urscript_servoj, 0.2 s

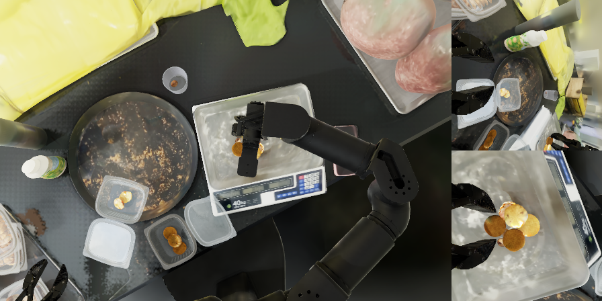R joints -77 -70 84 -109 11 -18 81, 393 -295 114, -2 0 -100, 54 84 -1, 50. L joints 36 22 57 -154 17 56 -73, 285 331 217, 62 -53 -57, -65 -76 0, 43. Camera 319 -188 1396, 5 -2 -100, -42 -91 0
servoj([-1.3422, -1.2259, 1.4732, -1.8968, 0.1933, -0.3223, 1.4194]) # right
rq_move(134) # right
servoj([0.6243, 0.3869, 1.0032, -2.6817, 0.2929, 0.9728, -1.2672]) # left
rq_move(150) # left

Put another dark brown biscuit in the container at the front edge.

servoj([-1.3387, -1.2252, 1.4743, -1.8960, 0.1970, -0.3210, 1.4161]) # right
rq_move(164) # right
rq_move(149) # left
